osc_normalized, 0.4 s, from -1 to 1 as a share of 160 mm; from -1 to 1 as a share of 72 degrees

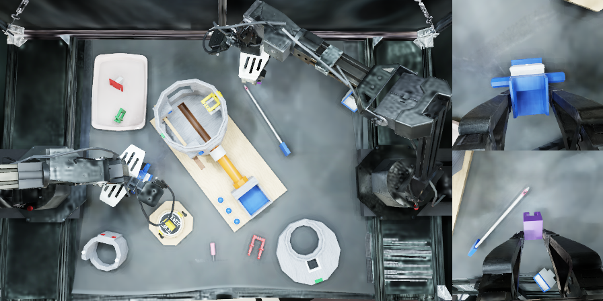R 286 -97 86, -18 -14 -97, 95 -30 -13, 23. L 22 240 26, -4 -6 -100, -87 49 1, 40. Camera 7 6 846, 10 -2 -99, 0 -100 2

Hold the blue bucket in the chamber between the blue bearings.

[-0.025, -0.244, 0.380, 0.124, -0.285, -0.117, 1.00, -0.181, -0.100, 0.303, 0.026, 0.166, -0.026, 1.00]
